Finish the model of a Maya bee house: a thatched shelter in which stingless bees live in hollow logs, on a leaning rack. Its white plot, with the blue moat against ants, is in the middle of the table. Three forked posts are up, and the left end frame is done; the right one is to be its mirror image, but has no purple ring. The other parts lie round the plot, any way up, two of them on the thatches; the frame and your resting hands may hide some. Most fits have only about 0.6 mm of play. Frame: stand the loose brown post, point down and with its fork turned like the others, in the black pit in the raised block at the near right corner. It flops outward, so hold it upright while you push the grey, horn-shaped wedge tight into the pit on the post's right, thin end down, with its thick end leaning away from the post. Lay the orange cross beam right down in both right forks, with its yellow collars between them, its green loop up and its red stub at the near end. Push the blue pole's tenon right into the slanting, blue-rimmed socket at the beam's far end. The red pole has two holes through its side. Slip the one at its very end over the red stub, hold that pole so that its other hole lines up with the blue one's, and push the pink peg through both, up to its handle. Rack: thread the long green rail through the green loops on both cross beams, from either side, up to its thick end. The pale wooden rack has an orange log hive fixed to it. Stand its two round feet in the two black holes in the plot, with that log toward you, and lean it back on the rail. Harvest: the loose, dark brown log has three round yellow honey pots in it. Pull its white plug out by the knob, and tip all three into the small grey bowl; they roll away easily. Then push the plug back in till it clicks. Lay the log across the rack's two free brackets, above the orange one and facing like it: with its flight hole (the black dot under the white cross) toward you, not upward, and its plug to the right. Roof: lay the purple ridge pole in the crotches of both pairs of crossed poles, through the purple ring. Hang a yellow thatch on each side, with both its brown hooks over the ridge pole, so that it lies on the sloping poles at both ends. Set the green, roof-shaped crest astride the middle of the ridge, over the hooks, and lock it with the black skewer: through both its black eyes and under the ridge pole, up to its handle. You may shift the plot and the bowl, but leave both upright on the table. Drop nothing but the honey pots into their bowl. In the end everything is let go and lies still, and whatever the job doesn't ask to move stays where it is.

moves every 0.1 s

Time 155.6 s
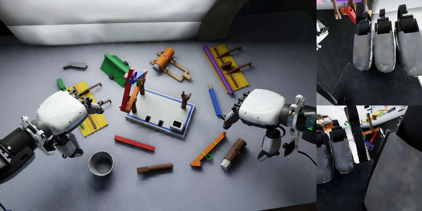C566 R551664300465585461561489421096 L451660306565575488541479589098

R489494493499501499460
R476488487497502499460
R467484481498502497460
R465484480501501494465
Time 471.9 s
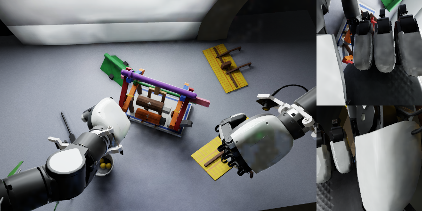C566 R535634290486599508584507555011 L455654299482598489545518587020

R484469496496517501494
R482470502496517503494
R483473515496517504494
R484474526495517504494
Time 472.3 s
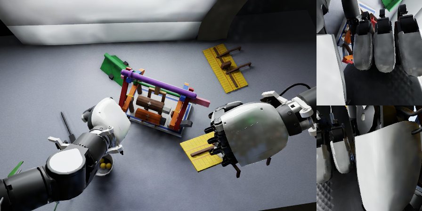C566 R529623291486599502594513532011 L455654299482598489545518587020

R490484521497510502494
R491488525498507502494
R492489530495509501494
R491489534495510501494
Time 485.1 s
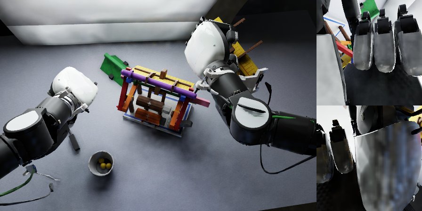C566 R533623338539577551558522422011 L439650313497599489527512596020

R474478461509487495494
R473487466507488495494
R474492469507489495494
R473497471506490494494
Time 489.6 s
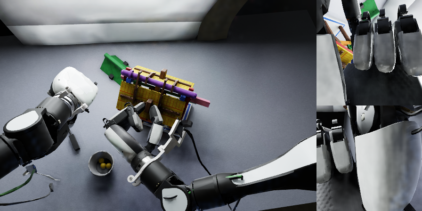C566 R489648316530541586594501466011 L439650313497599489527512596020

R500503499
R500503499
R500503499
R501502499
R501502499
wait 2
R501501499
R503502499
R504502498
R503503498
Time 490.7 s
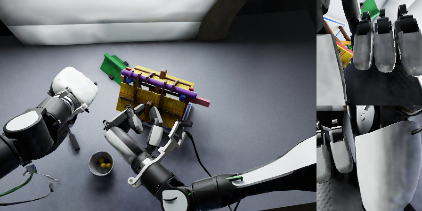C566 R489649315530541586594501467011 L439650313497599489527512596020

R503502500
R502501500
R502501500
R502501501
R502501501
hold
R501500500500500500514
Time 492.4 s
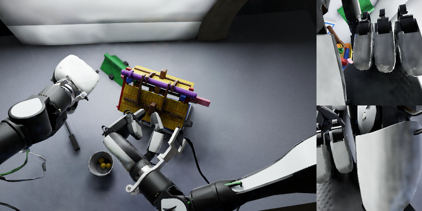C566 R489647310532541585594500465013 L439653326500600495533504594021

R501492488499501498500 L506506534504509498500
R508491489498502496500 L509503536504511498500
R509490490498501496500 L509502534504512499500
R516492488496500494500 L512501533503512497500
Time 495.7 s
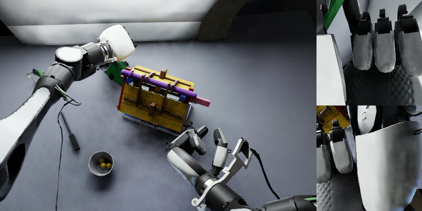C566 R527651301546544577588469465013 L458671367499600501567500574021

L501503500499499500477
L501501499499499500477
L500500500500500501488
L500500500500500500493
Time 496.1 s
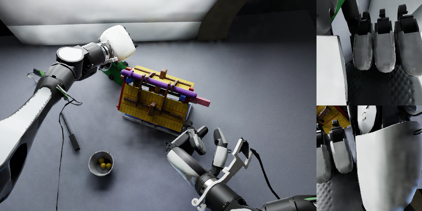C566 R527651301546544577588469465013 L458672366499600500567501574011

L500500500500500500493
L500500500500500500493
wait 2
L500495501
L499491502
L499485501
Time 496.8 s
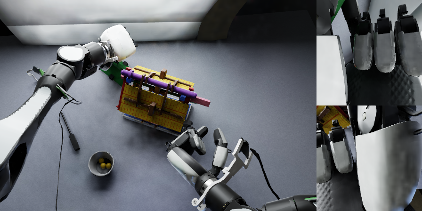C566 R527651301546544577588469465013 L459670366499600499567501574011

L498477502
L497483502
L495492502
L497498501
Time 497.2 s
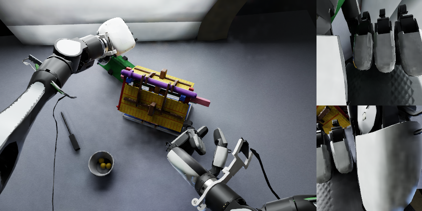C566 R527651301546544577588469465013 L458665367499600500567500574011

hold
hold
hold
L501487504504496498493
L503473509507493496493
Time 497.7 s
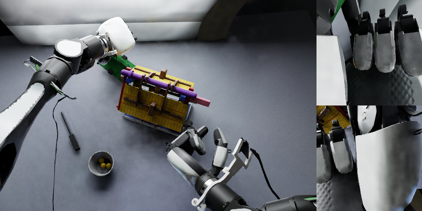C566 R527651301546544577588469465013 L459663368500600503565498576011

L503459511509489493493
L501449513511487492493
L500447509511487491493
L499448505510486490493
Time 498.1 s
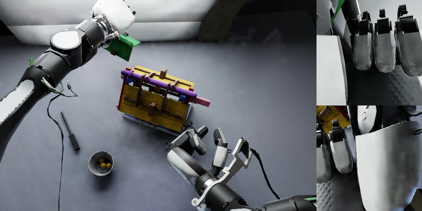C566 R527651301546544577588469465013 L461644372508598518551481584011

L502452496507485488493
L503454491507485489493
L507459483505486491493
L511463476501486491493
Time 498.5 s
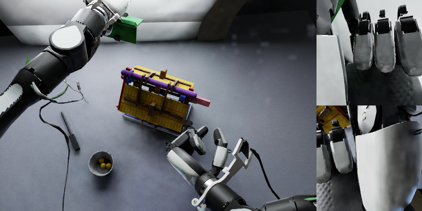C566 R527651301546544577588469465013 L463627368517595528530468590011

L516474470496488491493
L519482468494492494493
L519487470494494495493
L520489471493497498493
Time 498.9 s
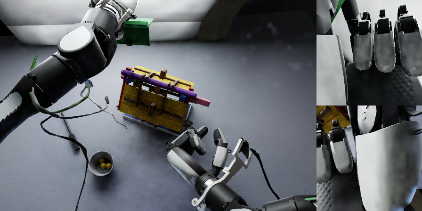C566 R527651301546544577588469465013 L470620357521595523518473595011

L520491470493499501493
L523493469492500501493
L525496467492504504493
L525499466492506506493
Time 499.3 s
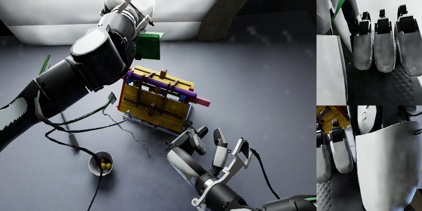C566 R527651301546544577588469465013 L478617345516598513520484597011

L522501469493506505493
L519507471494507507493
L515511474495508509493
L513511478496507509493
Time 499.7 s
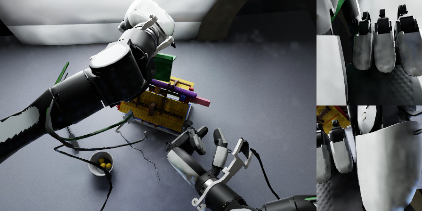C566 R527651301546544577588469465014 L484620335507600504530494595011

L511513484497505506493
L508514490499504504493
L504513494500503503493
L503510495500502503493
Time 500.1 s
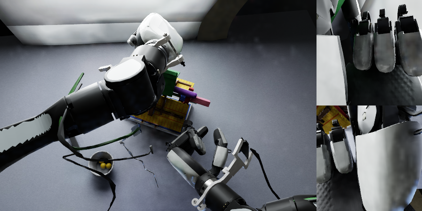C566 R527651301546544577588469465014 L486625331501600502535498594011

L502505497
L503504499
L502506500
L501507500
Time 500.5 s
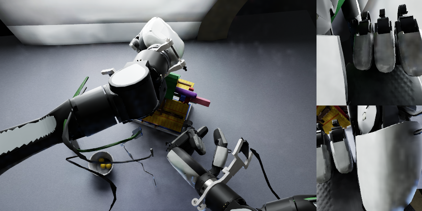C566 R527651301546544577588469465014 L487627330500600502535499594011

L500508500
L501506500
L501503500
hold
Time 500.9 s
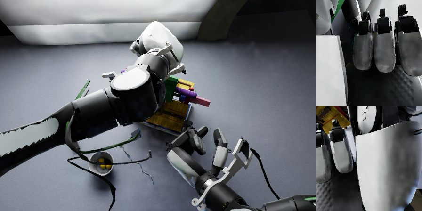C566 R527651301546544577588469465014 L487629330499600501535499594011

hold
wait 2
L501499501501502500493
L500499502501503499493
L499502502
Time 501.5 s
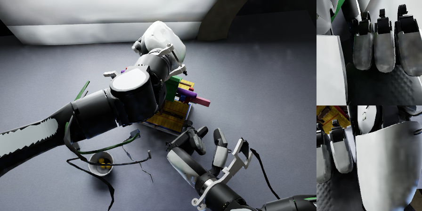C566 R527651301546544577588469465014 L488629330501600503538497592011

L497506501
L497506501
L499506501
L500507501
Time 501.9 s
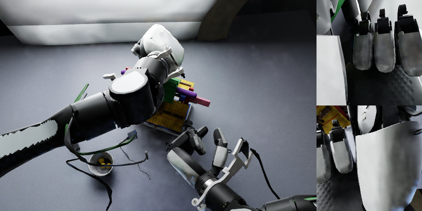C566 R527651301546544577588469465014 L488632330501600502538497592011

L500506501
L499503501
hold
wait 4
L499501501500500500525
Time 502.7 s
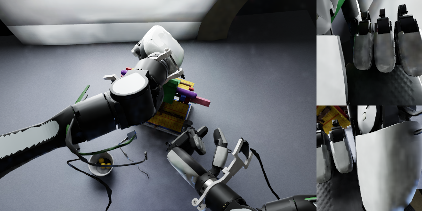C566 R527651301546544577588469465014 L488632330501600503538497592011

L499501500500500500525
L499500500500499500515
L500499499500499500511
L500499500500500500507
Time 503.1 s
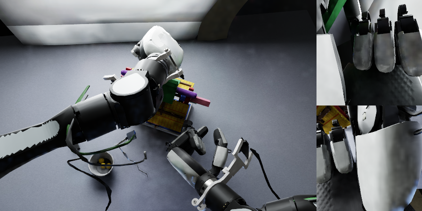C566 R527651301546544577588469465014 L487633331501600503538497592023

L501499499500500500506
L501500499500500500505
L500500500500500500505
L500491500
L499483499
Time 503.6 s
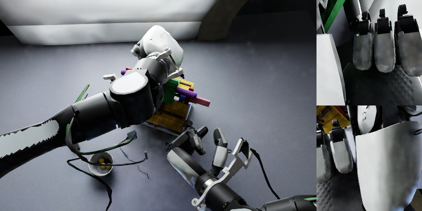C566 R527651301546544577588469465014 L487631330500600502538498592024

L499478498
L498479497
L492482491500500497500
L487483486500501494500
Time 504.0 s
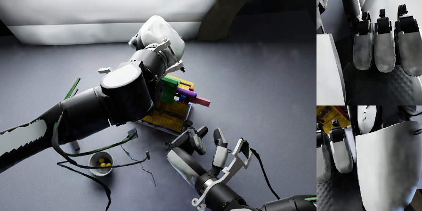C566 R527651301546544577588469465014 L487623328503600503539496592024

L475493484502503494500
L466502484503505495500
L469506487502503497500
L469513491502504499500
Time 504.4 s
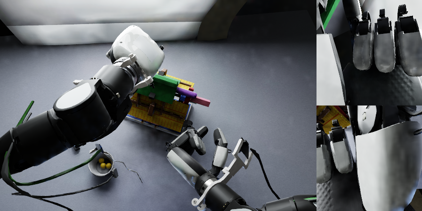C566 R527651301546544577588469465014 L477623323508599506545490589024

L470519493503507500500
L470522493502507500500
R495492501499500502510 L468523493501507502500
R490483502498500503510 L469524491500509504500
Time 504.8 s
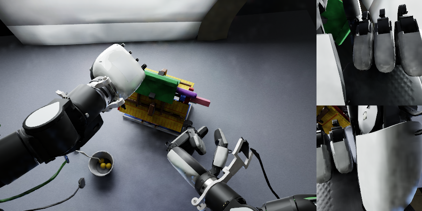C566 R527650301547545576588468465016 L467632320507599507555490583024

R487477503499499504508 L472524490499509504500
R478476505499499508506 L474525487498510503500
R473477507498500510505 L475526485497511503500
R471479508498499509500 L478523485497510502500
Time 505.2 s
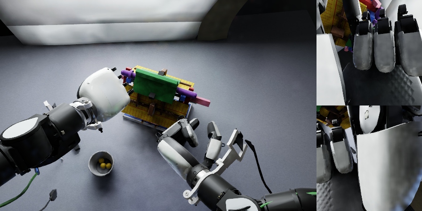C566 R520642303543551574590475465019 L459642314503600503568495573024

R466483507497499510500 L479520486497511502500
R462488507496499511500 L479520485497512502500
R462490508497499511500 L479519486498512503500
R461494507497499510500 L478519486498511502500
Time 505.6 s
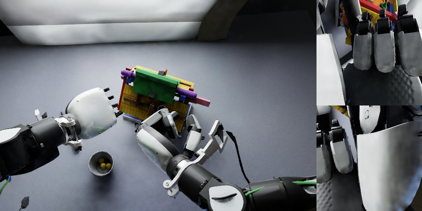C566 R507638306535560572593486466019 L452651308500600500579500561024

R460498506496500510500 L478520486499511500500
R464500504496500509500 L481518488499509499500
R468505503497499507500 L480520491498506498500
R473509502497499506500 L479522494500506499500
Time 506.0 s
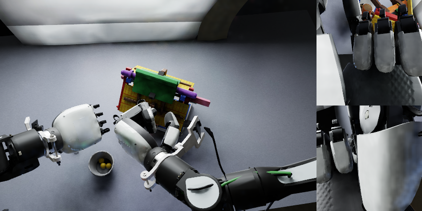C566 R495639308528568568594495466019 L444658303500600500587500550024

R477510501498500505500 L481522494500505499500
R484509501499500504500 L487520495
R490508500 L492517497
R494507500499500501500 L493515498
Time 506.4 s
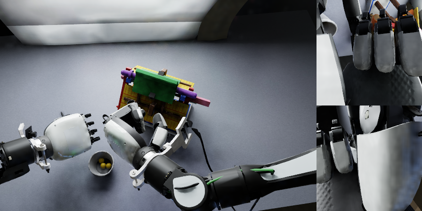C566 R490641308524570567594499466019 L438666302500600500588500547024

R495506500 L494513498
R496504500 L495510498
R497503500 L498506499
R499502500 L499505500
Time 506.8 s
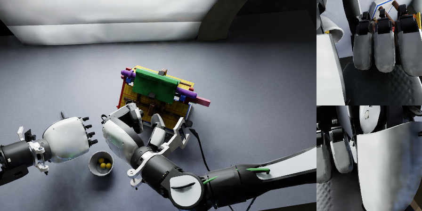C566 R488642308524571567594500466019 L436669301501600499588500547024

L499506500
L499508499
L500509499
L501508500
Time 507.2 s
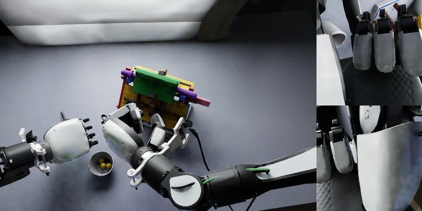C566 R489643308524571567594500466019 L436672301501600499588500547024

L500505500
hold
hold
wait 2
R502503503
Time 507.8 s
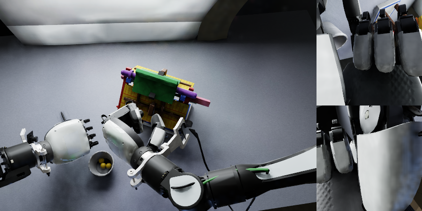C566 R488643308524571567594500466019 L436672301501600499588500547024

R504506507
R505508508
R505509508
R505508509
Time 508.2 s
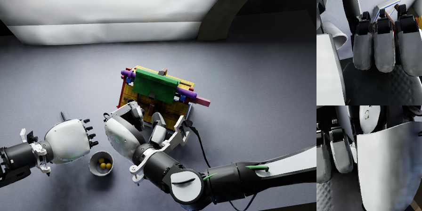C566 R489646310524571567594500466020 L436673301501600499588500547024

R504508508
R504508508
R504508507
R504506505501501500500
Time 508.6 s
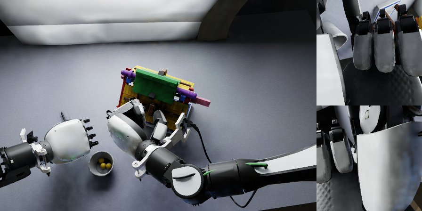C566 R490648313524571567594500466020 L436673301501600499588500547024

R503503503
R501501501
R501500500500500500478
R501500501500500500478
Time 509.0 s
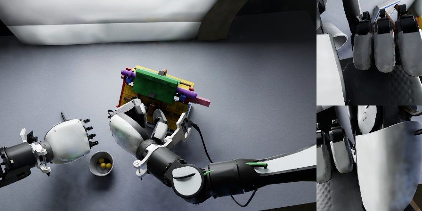C566 R490649313524570567594500466013 L436673301501600499588500547024

R500500500500500500490
R500500500500500500494
R500500500500500500494
R500500500500500500494
R497499500
R494497501
R495498501
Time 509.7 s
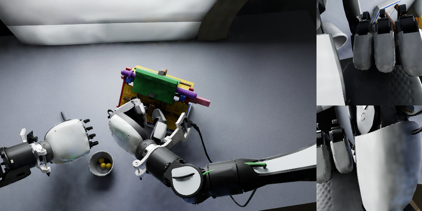C566 R490649314525570567594500465011 L436673301501600499588500547024

R495499502
R495499502
R496499501
R498499500
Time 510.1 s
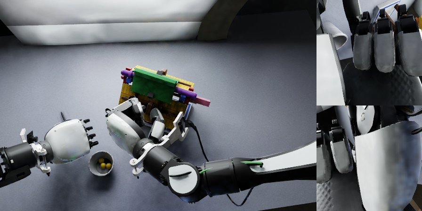C566 R489649314525570566594500465011 L436673301501600499588500547024

hold
hold
R499499500500499501514
R499499500500499501512
R500500501500499500508
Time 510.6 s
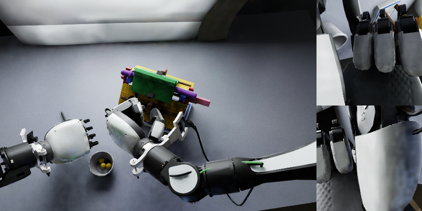C566 R489649314524571567594500466012 L436673301501600499588500547024

R500500500
hold
hold
R498495495
R496489489
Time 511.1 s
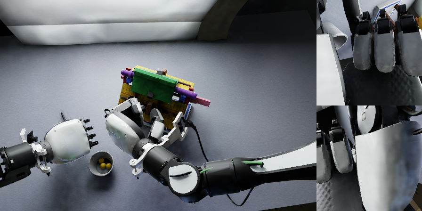C566 R489648313524570567594500466013 L436673301501600499588500547025

R494484485
R495484484
R503485486499502504500
R512486488498504506500
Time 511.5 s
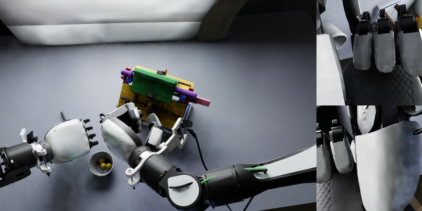C566 R488642307523572565594502465013 L436673301501600499588500547025

R526489489496506508540
R537491490494507510540
R532494494496506507540
R534493496496506507540
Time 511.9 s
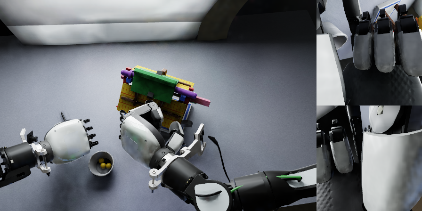C566 R497639304517580558590512457049 L436673301501600499588500547025

R536493494494507510540
R532493495496506507539
R536492496496508507528
R538491493494508510518
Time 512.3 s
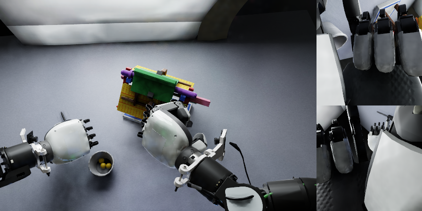C566 R507636301509587549584520449085 L436673301501600499588500547025

R533492494496506507511
R534492497497507506507
R532493495496507507505
R530493494497506505505
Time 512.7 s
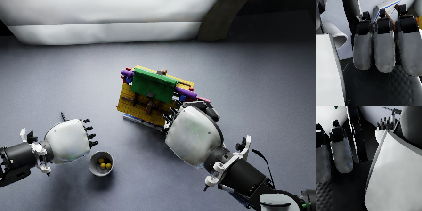C566 R517633299502590543577526442090 L436673301501600499588500547025

R525495497498505503500
R520496498499504503500
R517496498499504503500
R516497497498503502500
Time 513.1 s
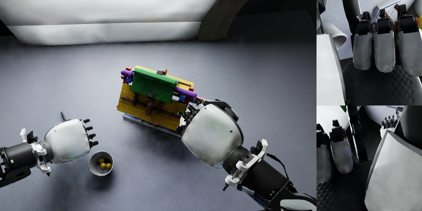C566 R523632297499592540573528437090 L436673301501600499588500547025

R513498498498502501500
R512498499499502501500
R511498499499503502500
R511498498499503502500
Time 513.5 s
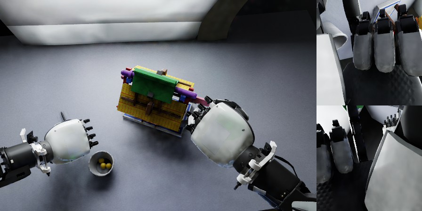C566 R527631297497592538570529435090 L436673301501600499588500547025

R510498498
R507499499
R504500500
hold
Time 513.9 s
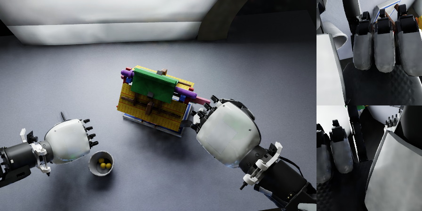C566 R529631297497592538569529434090 L436673301501600499588500547025

hold
hold
L501499500
L501499499500500501500
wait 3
